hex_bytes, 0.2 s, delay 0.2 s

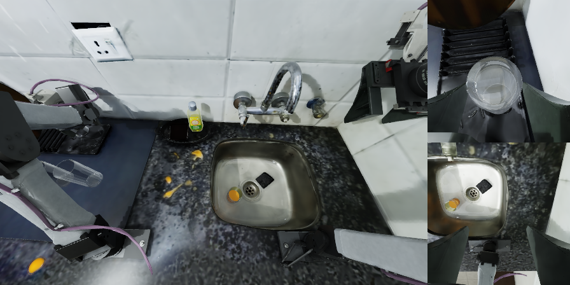R 361 247 216, 1 90 43, 100 0 -2, 87. L -617 474 371, -94 32 13, 15 2 99, 81. Camera 543, 0 86 51, 100 0 0

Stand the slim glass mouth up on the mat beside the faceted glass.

800800800800800800000800800800800800800133
